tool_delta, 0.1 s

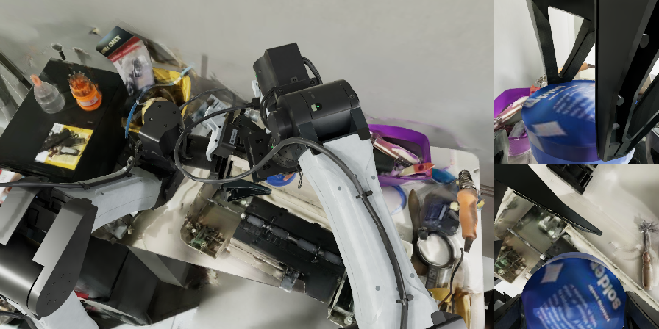R 51 558 297, -7 95 30, 97 0 25, 66. L 36 589 304, 98 0 -20, -20 2 -98, 91. Camera 816, 0 89 46, 100 0 0

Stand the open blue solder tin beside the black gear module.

R500500500500500500459 L500500500500500500460
